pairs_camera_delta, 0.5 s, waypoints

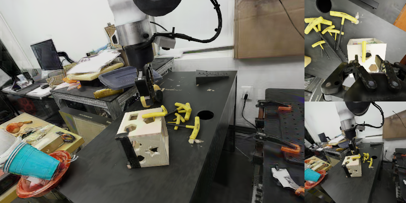R -5 -11 501, 21 86 47, -12 50 -86, 48. Camera 440, -22 -85 -47

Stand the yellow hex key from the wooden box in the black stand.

position x=+7 y=+50 z=+25 rotation rx=+0.0 ry=-1.2 rz=-1.3 grip=-1
